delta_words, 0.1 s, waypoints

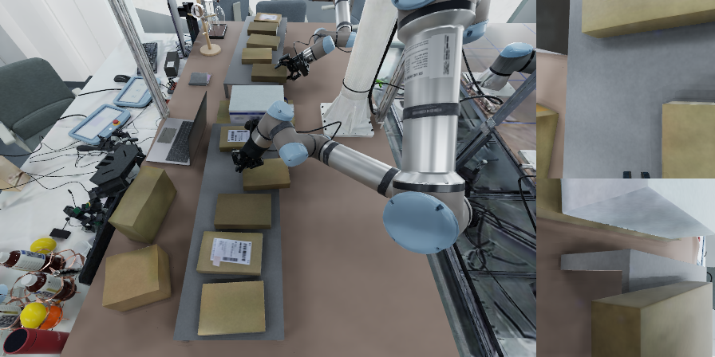R 61 805 1305, -82 57 4, -57 -82 3, 88. L -114 754 583, -50 86 -3, 86 50 6, 11. Camera 918, 0 81 58, 100 0 0

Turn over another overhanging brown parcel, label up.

R right 0 tipaway 0 L right 86 up 27 away 5 tipnear 1 tipleft 5 open 56
